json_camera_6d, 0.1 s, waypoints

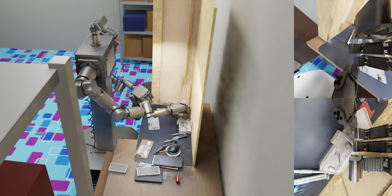R 251 149 2021, 23 83 51, -97 17 18, 2, tips -62 -84 120, -59 -91 115, -34 -104 110, -6 -90 63. L -5 62 2114, 22 78 58, 87 11 -48, 0, tips -58 100 107, -54 105 105, -24 109 102, -11 105 32. Camera 1291, 0 -83 -56
{"right": {"position": [0.251, 0.149, 2.021], "rotation": [-0.061, 0.539, -0.840, -0.970, 0.165, 0.177], "gripper": 0.002, "thumb": [-0.062, -0.084, 0.120], "index": [-0.059, -0.091, 0.115], "middle": [-0.034, -0.104, 0.110], "ring": [-0.006, -0.090, 0.063]}, "left": {"position": [-0.005, 0.062, 2.114], "rotation": [0.444, -0.611, 0.656, 0.869, 0.115, -0.481], "gripper": 0.000, "thumb": [-0.058, 0.100, 0.107], "index": [-0.054, 0.105, 0.105], "middle": [-0.024, 0.109, 0.102], "ring": [-0.011, 0.105, 0.032]}}

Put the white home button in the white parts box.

{"right": {"position": [0.252, 0.150, 2.021], "rotation": [-0.052, 0.544, -0.837, -0.971, 0.169, 0.170], "gripper": 0.002, "thumb": [-0.062, -0.083, 0.120], "index": [-0.059, -0.091, 0.115], "middle": [-0.034, -0.104, 0.110], "ring": [-0.006, -0.090, 0.063]}, "left": {"position": [-0.006, 0.062, 2.114], "rotation": [0.446, -0.609, 0.656, 0.868, 0.115, -0.483], "gripper": 0.000, "thumb": [-0.058, 0.099, 0.108], "index": [-0.054, 0.105, 0.105], "middle": [-0.024, 0.109, 0.102], "ring": [-0.012, 0.105, 0.030]}}
